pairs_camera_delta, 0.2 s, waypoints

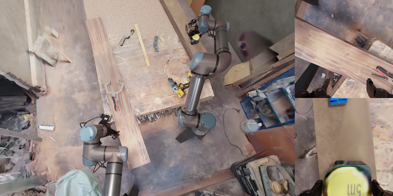R 436 -551 1543, 0 35 94, -97 22 -8, 88. L -216 200 1102, 23 10 97, -72 -66 24, 67. Camera 1397, 0 -35 -94

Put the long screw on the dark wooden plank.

R: position x=-9 y=-5 z=-60 rotation rx=+0.0 ry=+1.7 rz=+4.5 grip=-40 | L: position x=+0 y=+0 z=+0 grip=-1
